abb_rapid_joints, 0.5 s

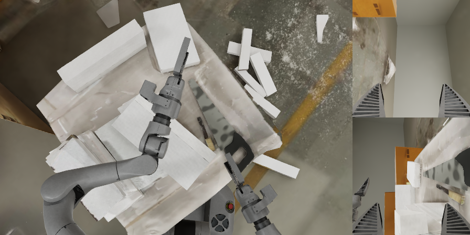R joints -108 -68 -11 -133 125 19 22, 357 -124 171, 83 51 -23, -19 -13 -97, 119. L joints 8 50 73 -126 -143 -59 1, 696 75 397, 98 -21 1, -1 0 100, 113. Camera 291 66 1442, 16 2 -99, 10 -99 0
T_ROB_R: MoveAbsJ [-108.3,-68.2,-10.8,-132.9,125.1,19.3,21.7], vmax, fine, tool0;
T_ROB_R: g_MoveTo 119.0;
T_ROB_L: MoveAbsJ [8.2,49.6,72.8,-126.3,-142.6,-59.2,0.7], vmax, fine, tool0;
T_ROB_L: g_MoveTo 112.6;

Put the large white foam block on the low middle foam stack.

T_ROB_R: MoveAbsJ [-109.5,-67.3,-9.4,-132.7,124.8,18.2,21.2], vmax, fine, tool0;
T_ROB_R: g_MoveTo 120.0;
T_ROB_L: g_MoveTo 113.7;
